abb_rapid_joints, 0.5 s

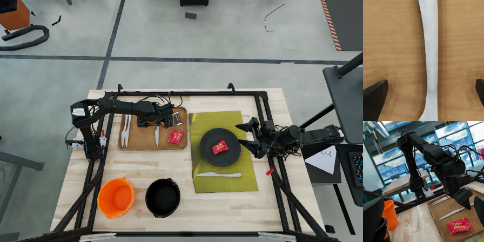R joints 11 1 2 7 19 20, 15 -224 236, 16 98 15, 92 -10 -37, 80. L joints 23 107 64 -41 -13 -67, 163 155 25, 25 -1 -97, 0 -100 1, 79. Camera -254 5 919, 44 1 -90, -1 -100 -2
T_ROB_R: MoveAbsJ [10.8,1.2,2.3,7.1,19.4,19.6], vmax, fine, tool0;
T_ROB_R: g_MoveTo 79.8;
T_ROB_L: MoveAbsJ [22.9,107.1,64.0,-40.7,-12.7,-67.2], vmax, fine, tool0;
T_ROB_L: g_MoveTo 78.8;

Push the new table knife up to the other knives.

T_ROB_L: MoveAbsJ [30.0,111.6,73.2,-50.7,-0.5,-38.1], vmax, fine, tool0;
T_ROB_L: g_MoveTo 79.8;
